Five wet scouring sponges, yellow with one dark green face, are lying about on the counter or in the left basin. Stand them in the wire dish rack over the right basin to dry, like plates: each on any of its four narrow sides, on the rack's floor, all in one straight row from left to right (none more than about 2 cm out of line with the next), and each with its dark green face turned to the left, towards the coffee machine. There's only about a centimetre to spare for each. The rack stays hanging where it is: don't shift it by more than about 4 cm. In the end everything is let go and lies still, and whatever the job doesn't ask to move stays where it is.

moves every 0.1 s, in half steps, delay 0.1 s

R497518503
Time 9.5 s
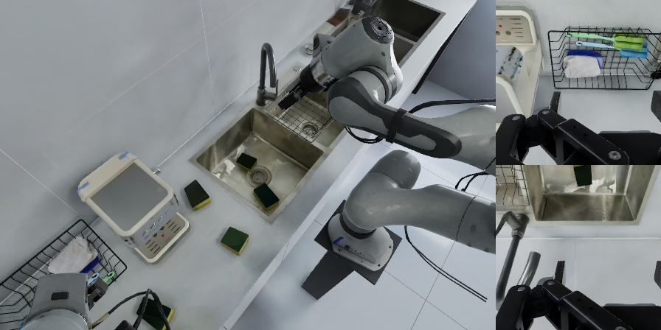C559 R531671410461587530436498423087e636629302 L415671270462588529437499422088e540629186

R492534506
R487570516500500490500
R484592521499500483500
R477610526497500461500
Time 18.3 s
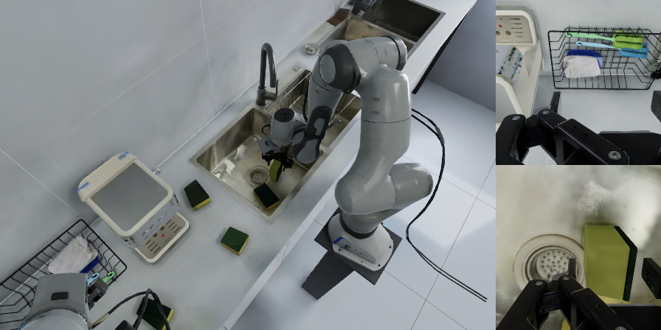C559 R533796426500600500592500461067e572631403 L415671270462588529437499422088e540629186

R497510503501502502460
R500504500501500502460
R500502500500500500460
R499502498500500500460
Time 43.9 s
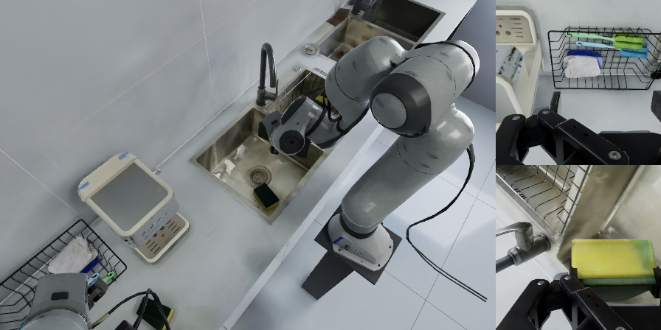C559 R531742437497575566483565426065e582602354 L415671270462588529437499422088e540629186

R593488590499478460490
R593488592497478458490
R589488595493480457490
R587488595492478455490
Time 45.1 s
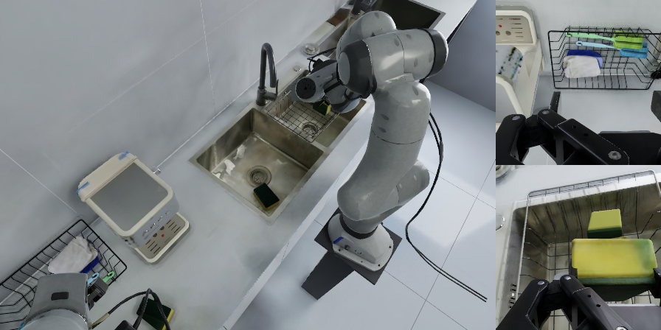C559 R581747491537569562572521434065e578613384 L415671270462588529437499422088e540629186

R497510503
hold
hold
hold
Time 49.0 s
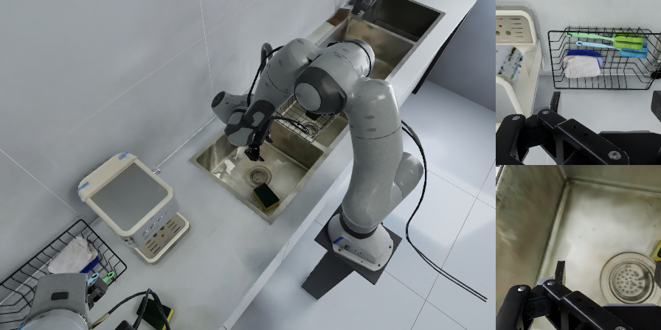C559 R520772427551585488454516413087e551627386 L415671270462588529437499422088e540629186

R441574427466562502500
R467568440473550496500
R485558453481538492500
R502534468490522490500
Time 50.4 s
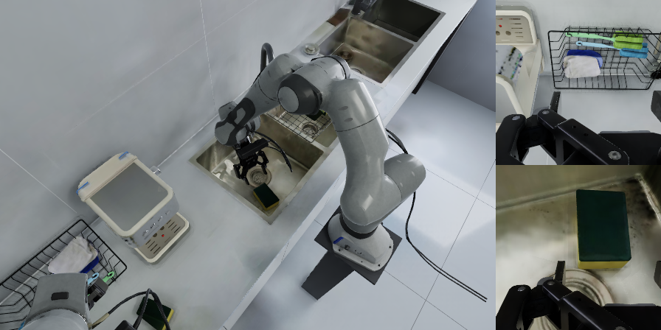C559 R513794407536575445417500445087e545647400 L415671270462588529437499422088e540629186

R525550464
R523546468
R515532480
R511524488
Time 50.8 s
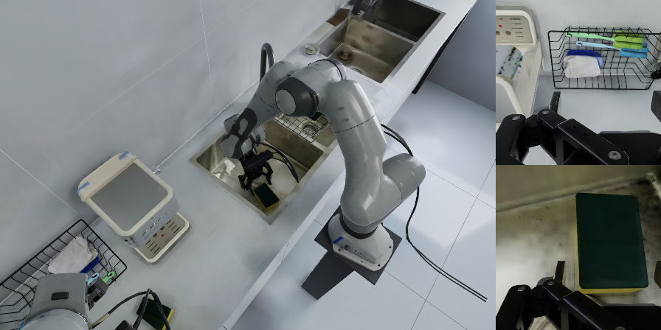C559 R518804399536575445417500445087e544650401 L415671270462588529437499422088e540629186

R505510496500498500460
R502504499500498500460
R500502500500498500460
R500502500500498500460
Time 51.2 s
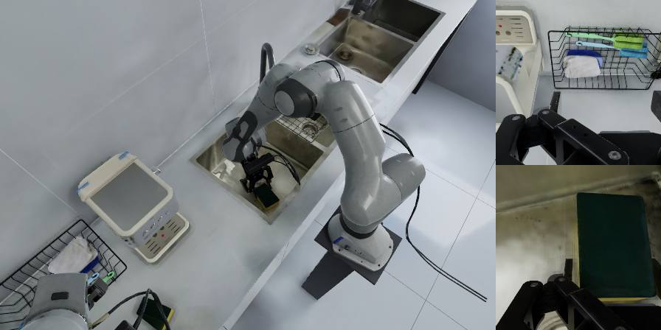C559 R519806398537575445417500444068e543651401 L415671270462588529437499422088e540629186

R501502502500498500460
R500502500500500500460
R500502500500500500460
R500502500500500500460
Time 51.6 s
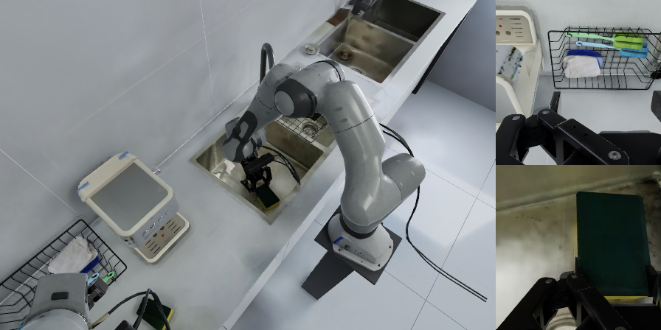C559 R519806398537575445417500444055e543651401 L415671270462588529437499422088e540629186

R498482504 L504516502
R497464505 L508532504499500498500
R501424514507500499490 L516566507494500492500
R506400521513502497490 L523586510487500487500
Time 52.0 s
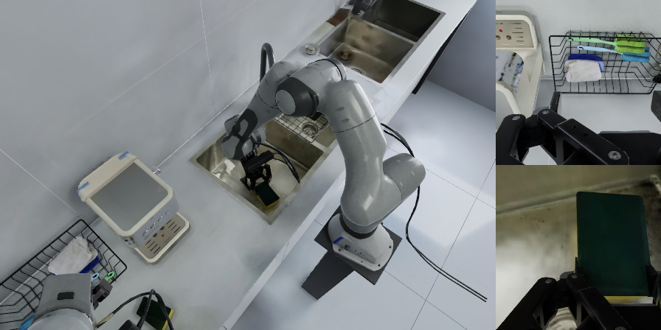C559 R518801400537576446417500444055e545647399 L416676270464589528437499422088e539628186

R522382534529504497490 L529606517481500479500
R534380545540504496490 L530614522477500475500
R550388552553506499490 L532618520478496469500
R555394556560508498490 L531618519481490469500
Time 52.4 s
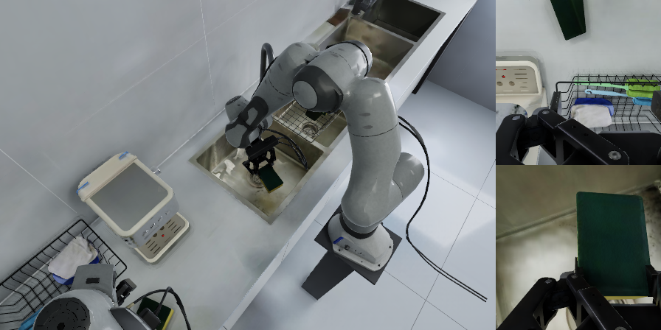C559 R522777409537586465416515449055e553625385 L423700273480597514437498423088e531619192

R564406564568510502490 L529616517483484473500
R570408567571510502490 L530618515487480474500
R573414572571514505490 L527614511489480480500
R574418579568518504490 L522610508491482482500
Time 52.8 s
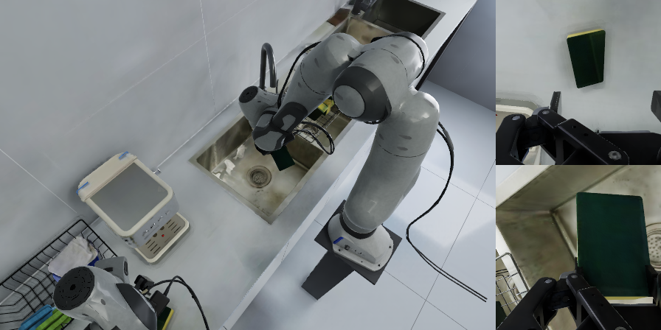C559 R535756424535593507412535470055e569607365 L430726275500600501447501415088e513606207

R572428589562520507490 L516590507493488488500
R570432593559524509490 L508576504495494491500
R569442598553530511490 L504546502
R568448600546532512490 L504530502499498498500
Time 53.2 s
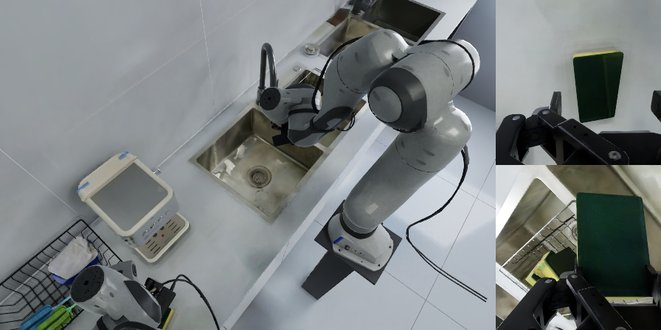C559 R550740444535584542407537504055e582603357 L433744276509600496454500411088e497601221

R565462607538538513490 L501512502
R565470612534542514490 L501504502
R562494612533540515490
R557510608534540516490
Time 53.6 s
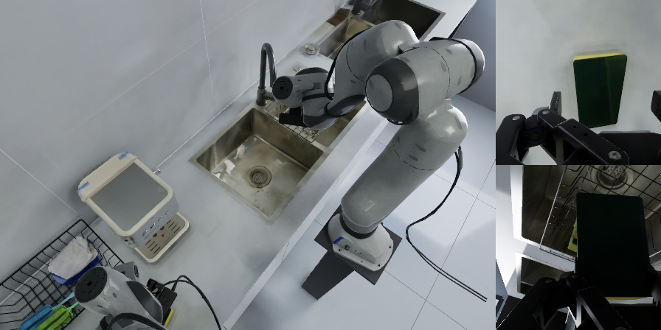C559 R565732466541574553411521540055e583604361 L434747276509599495454500411088e494601223

R540536575530530515490
R523550551523518510490
R508546519515508506490
R505530509508504504490
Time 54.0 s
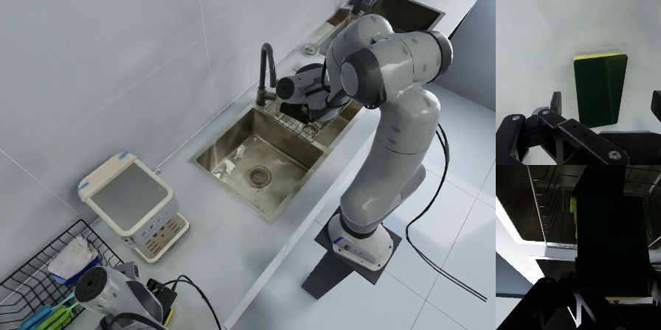C559 R572739481546567558420503560055e576609374 L434746276509599496454500411088e494601223

R500510503
hold
hold
hold
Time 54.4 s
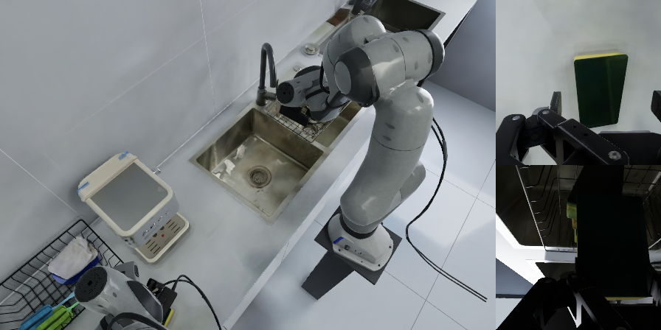C559 R572742482546566559421501561055e573611377 L434746276509599496454500411088e494601223

hold
R502518496497504497490 L502516499
R502534496494508492490 L503530497
R499558498495508494490 L505552496499498498500
R493570503 L505562496
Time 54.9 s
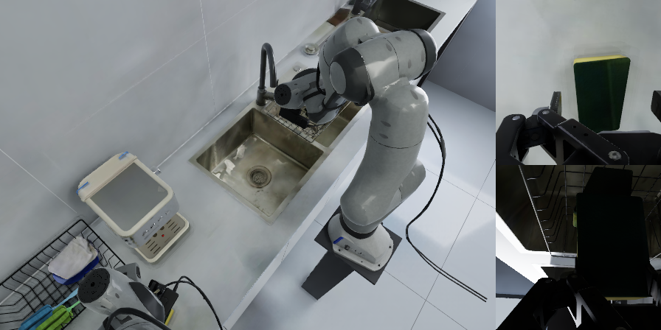C559 R573747481550566556423505563055e571613380 L434751275510599495455500411088e491601227

R501576502 L503564497
R501572504 L503560497
R499554506 L503540497
R498540504 L502528499
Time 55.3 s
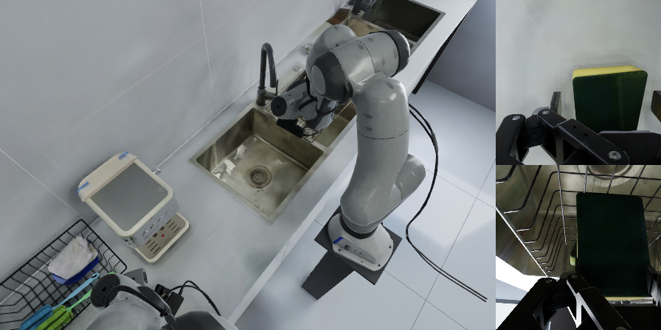C559 R573762481551566555423505564055e564621389 L436763275510599494455500411088e480603236

R497524503 L498510501501500502460
R498518501 L497504500501500502460
R498510501500500500532 L499500498500500500460
R498504501499500498532 L499500498500500500460
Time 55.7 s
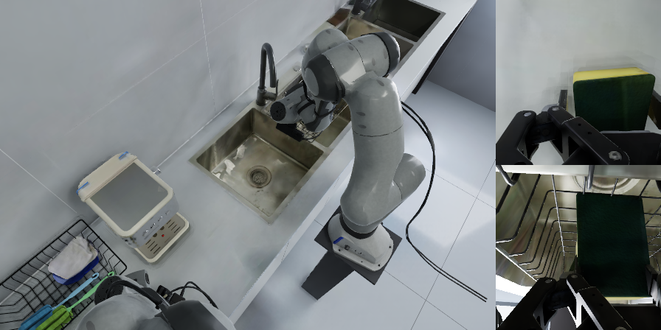C559 R573767481551566555423505564055e562625392 L436765275510599495455500411071e477604239

R498500501500500500532 L499500498500500500460
R500500500500500500524 L499500498500500500460
R500500500500500500514 L499500498500500500460
R500500500500500500505 L499500498500502500460
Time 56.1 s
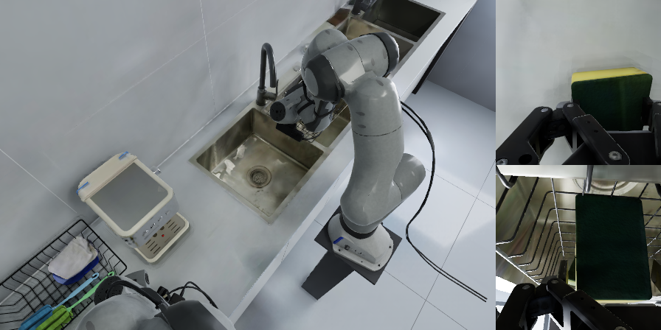C559 R573768481551566555423506564085e561625392 L436765275510599495456500410055e477604239

L500500500500502500460
hold
hold
R502482499 L501480502
R505466496 L503462503502500499490
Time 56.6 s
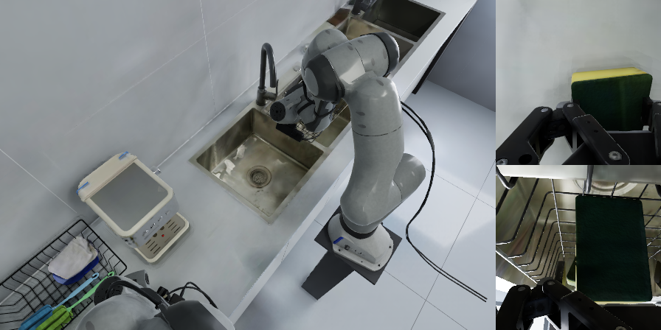C559 R573767481551566555423505564087e562624391 L435765275510599495455500411055e478603238

R511432478497498500500 L522428524515510490490
R515414462493496501500 L540410543528522480490
R513400433484490503500 L566408573546532471490
R509402413477486503500 L575416586556538468490
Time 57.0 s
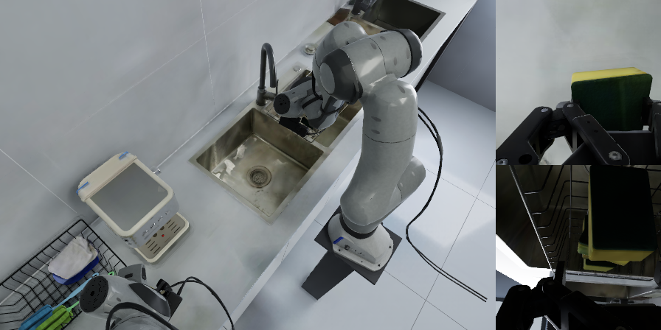C559 R574753476549568555421508561087e570614381 L441750282519598507445517418055e490601225

R508408396474484506500 L580432600560540472490
R506412393474480506500 L579436601559542481490
R497418392472480510500 L578446607553542496490
R493420393472482513500 L575452606548542505490
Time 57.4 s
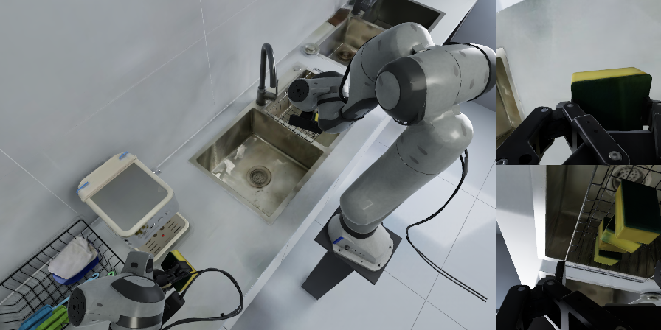C559 R575733456539579548413514547087e591603353 L458735302542583536430555455055e492602215

R476422394469488519500 L578458612541544516490
R461424391466492525500 L572460614540544521490
R441428396461496531500 L571468617535542528490
R434430402460502533500 L570472616531544532490
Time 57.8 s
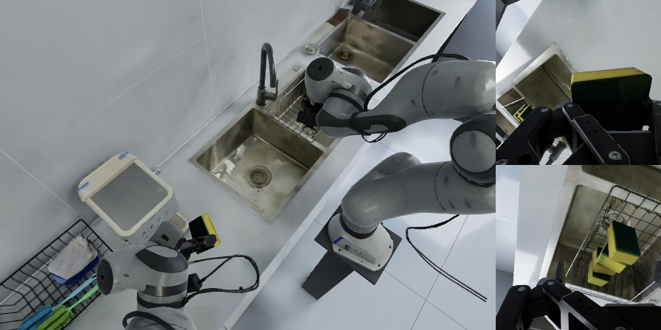C559 R569716434522592532408509538087e614607326 L474725326546576546415552500055e490602217

R422436409456508535500 L573474616528544534490
R414436413455512536500 L571474617529544533490
R405440417453514538500 L570478613529542530490
R405442420452518536500 L570480613528540529490
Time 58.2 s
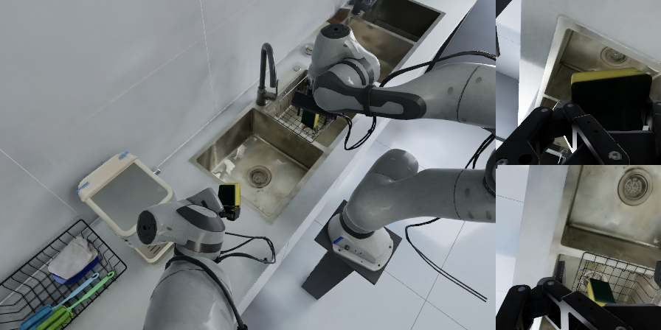C559 R553702415497600500410498543087e628613323 L490719350543577547412525539055e490601229

R400450421450520533500 L560486593524532524490
R399454422448518531500 L552492577521524516490
R399466422450516527500 L533498548515516509490
R403474421453514525500 L522498534511510504490
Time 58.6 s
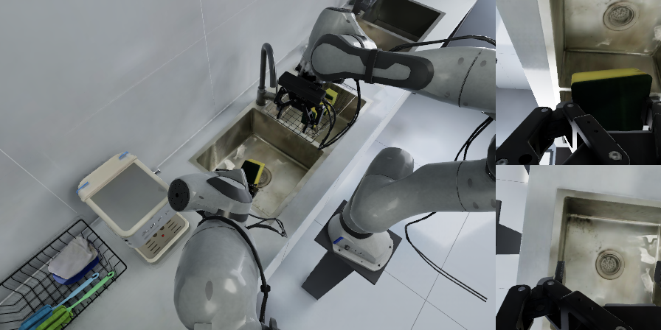C559 R532692398472590467418495558087e629612330 L503716368542575550421503561055e492603242

R422496435465510518500 L508500514505506503490
R439512447476508514500 L504500505
R462522466486504508500
R477520478494502505500
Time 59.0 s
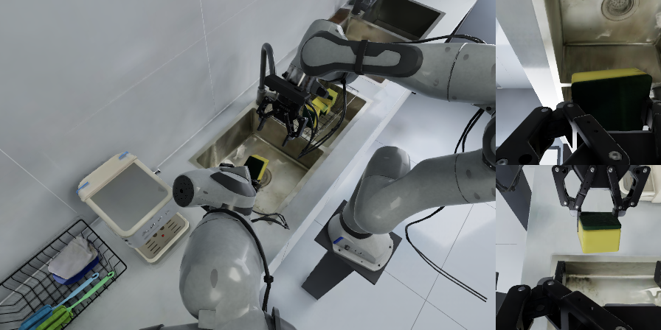C559 R517691385459576450423500564087e627610336 L505716371543574551423500564055e493603245

R489510493
R493502498
hold
hold
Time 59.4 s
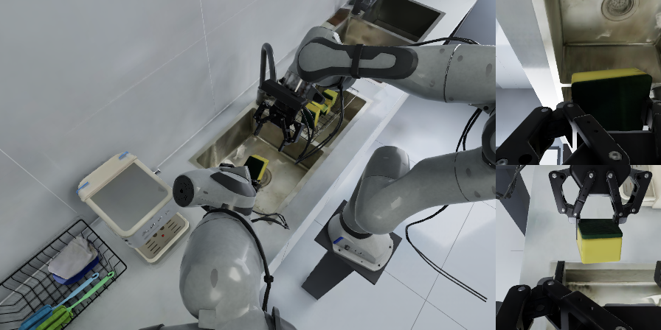C559 R515693383458575449423500564087e627610337 L505716371543574551423500564055e493603245

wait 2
R492514491
R486526483
R477544472
R472550466500502503500
R472552466
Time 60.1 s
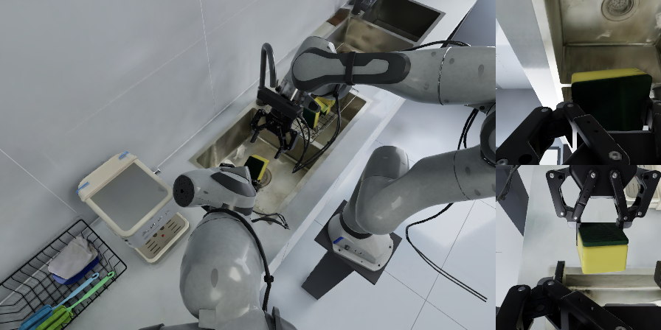C559 R512699379457574448423500564087e625609339 L505716371543574551423500564055e493603245

R472548469
R478532479
R483522485
R493508495500500500460
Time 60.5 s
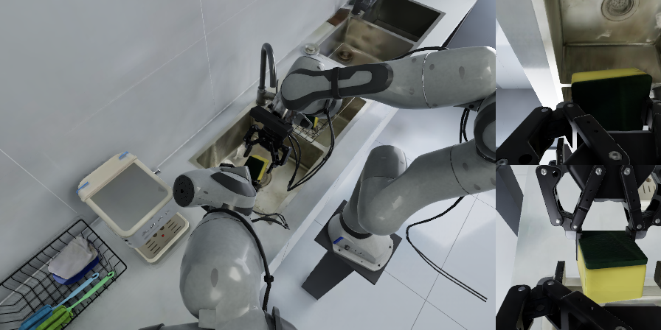C559 R507708373457574449424500564087e622607342 L505716371543574551423500564055e493603245

R499502498500500500460
R498500501500500500460
R500500500500500500460
R500500500500500500460
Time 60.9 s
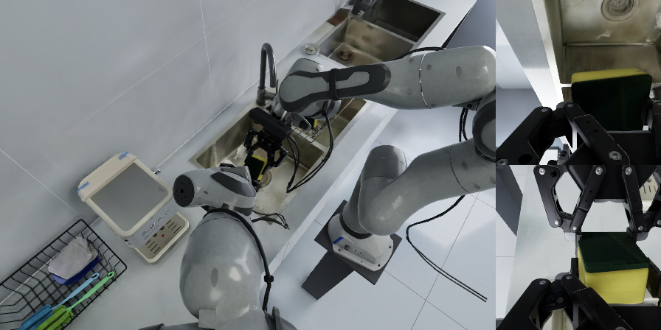C559 R507709372457574449424500564058e622607342 L505716371543574551423500564055e493603245

R500500500500500500460
R500500500500500500460
R500500500500500500460
R500500500500500500460 L502500499500500500533
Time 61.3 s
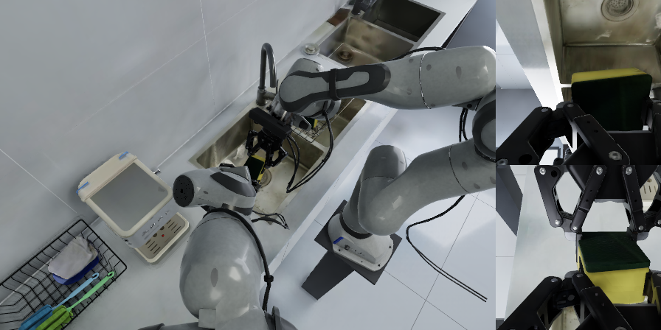C559 R507709372457574449423500564048e621607342 L505716371543574551423500564055e493603245

L502500499500500500533
L502500499500500500533
L500500500500498500525
R511496514 L490484490500498500517
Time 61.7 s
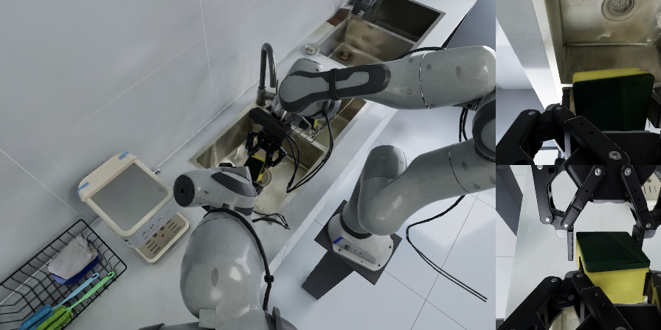C559 R507709372457574449423500564048e622607342 L505716371543574551423500564075e493603244

R521490526 L482470478499500498508
R545488556503500495490 L464450452494500499500
R560490575507502492490 L453444435490498500500
R572502596512506486490 L437450407477490506500
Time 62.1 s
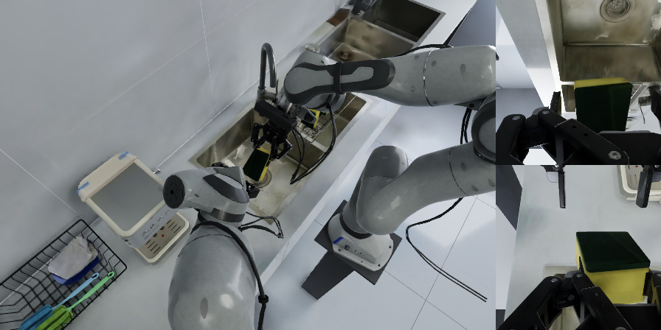C559 R513707381458576451424500565048e621607341 L499709365542575550422501563088e492602235

R574514602515508480490 L428464388463486509500
R574522605520510476490 L418478379454482514500
R571522604520512476490 L417482382453480515500
R574528607522514477490 L420490382455476518500
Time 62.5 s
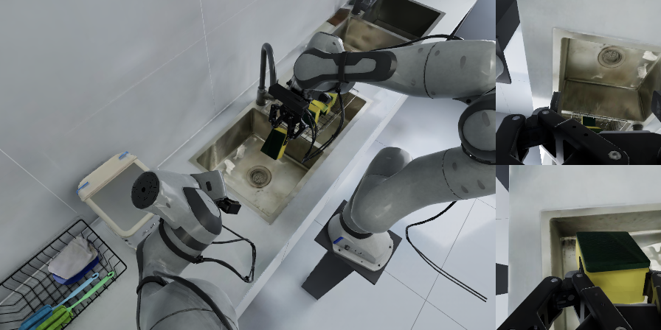C559 R528710403466587464429502571048e617605339 L484701342532589533415511552088e495602214

R571532607524514476490 L422488381461474519500
R568534607525514477490 L420492382469472522500
R568532607525512480490 L420496382475470523500
R568532610525508480490 L423500385485468523500
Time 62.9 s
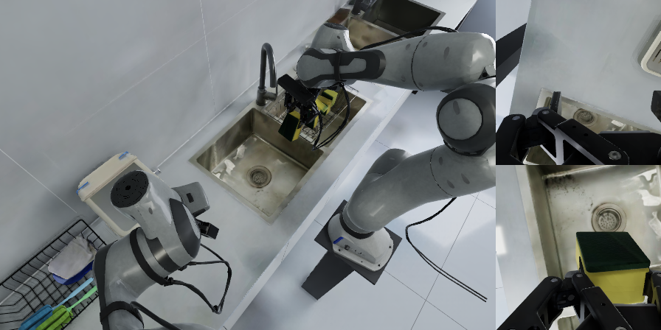C559 R543717426478596483438500578048e608603341 L466699317514598513405509530088e504605202

R565532609525506483490 L422500388490468523500
R558534613521500485490 L435500403495476519500
R556536614521492488490 L450498422497482515500
R542544613515480493490 L465496451496490508500
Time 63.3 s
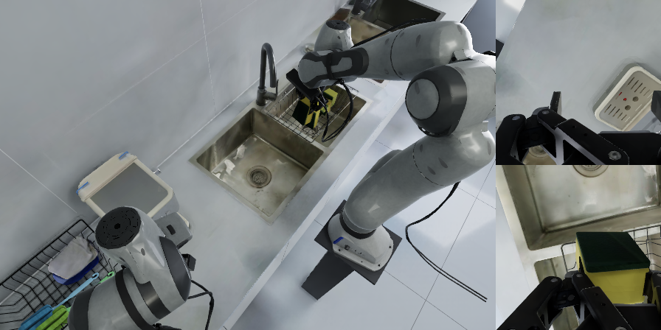C559 R557724450490599501439493579048e597602351 L451699296497600507401496510088e516612191

R530552604509470495490 L478496466497496505500
R516560574504478499490 L490498488
R506562546504488499490 L496500495
R501546514503492500490
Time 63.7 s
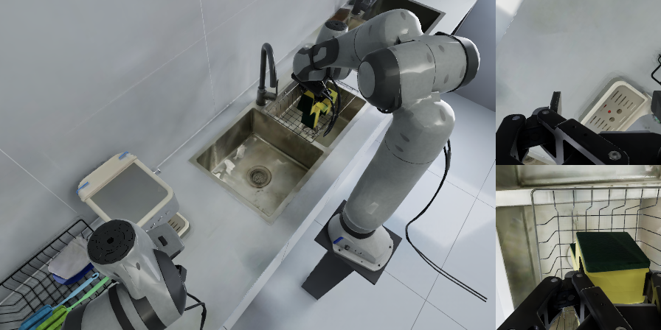C559 R563736468493600506426491567048e582605367 L447698290493600506400493506088e520615189

R501530507
R500510503
hold
hold
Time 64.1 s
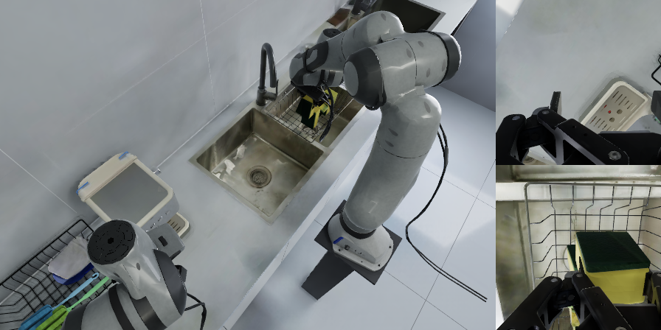C559 R563742469493600506425490565048e577607371 L447698290493600506400493506088e520615189

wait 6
R500518500
R501536502
R501566504
R498580504
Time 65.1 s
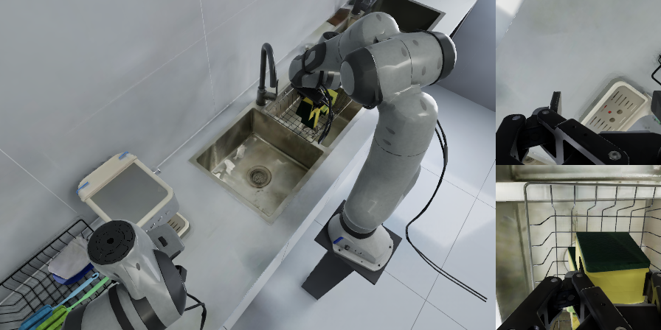C559 R563746469492600506425490565048e575609374 L447698290493600506400493506088e520615189

R498584504
R499580506
R499564506
R498550507
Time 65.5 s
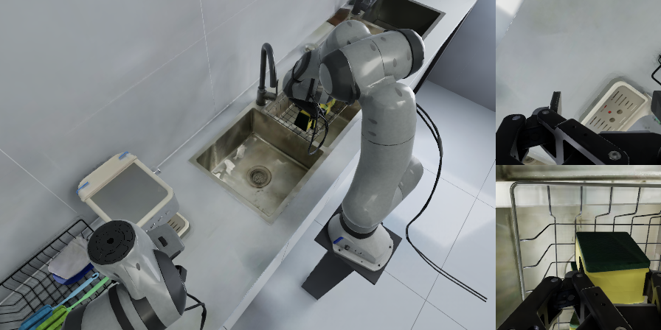C559 R563763469493600506425491565048e567616383 L447698290493600506400493506088e520615189

R497530505
R499522506
R501510504501502502540
R500504503501502502540
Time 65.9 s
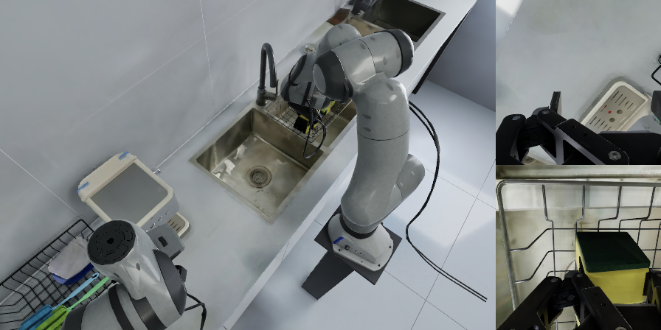C559 R563769469492600506425490565048e565620388 L447698290493600506400493506088e520615189

R500502503500500500540
R498502501500500500539
R500502500500500500529
R500502500500500500519
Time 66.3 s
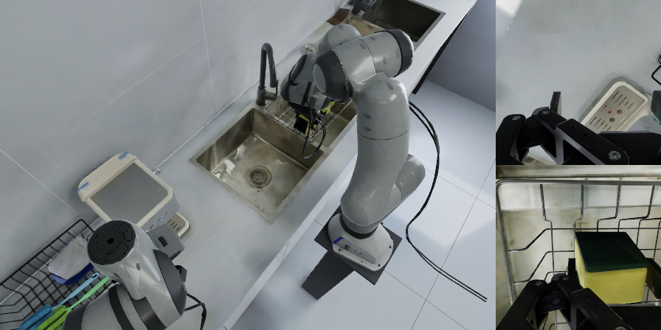C559 R563769469492599506425490566073e566620388 L447698290493600506400493506088e520615189

R500502500500500500510
hold
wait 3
R502484499
R502470499
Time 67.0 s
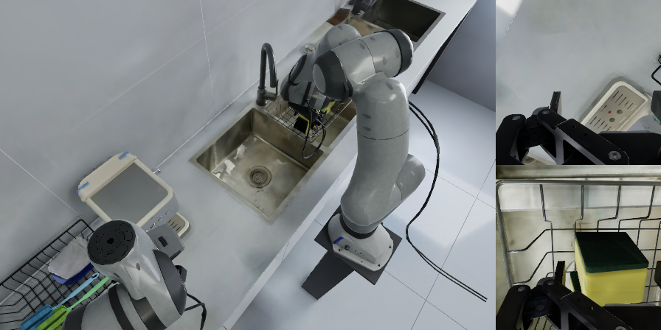C559 R563769469492599506425490566087e566619388 L447698290493600506400493506088e520615189

R507440497498502501500
R513424494496504501500
R533408506488510504500
R549404519483516508500
